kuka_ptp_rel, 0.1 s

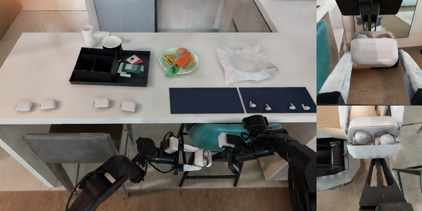R joints 4 119 -81 47 51 -77, 337 -181 34, 4 77 -63, 100 -7 -3, 0. L joints -39 151 -77 -83 -53 -11, 338 -130 35, -7 -99 7, -100 7 0, 59. Camera 1 2 749, 62 1 -79, 4 -100 1

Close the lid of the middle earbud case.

R: PTP_REL {A1 0.37, A2 -0.04, A3 -0.70, A4 0.33, A5 -0.11, A6 0.59}
L: PTP_REL {A1 0.05, A2 -0.11, A3 -0.06, A4 0.17, A5 -0.05, A6 -0.01}
L: GRIP(19.1)
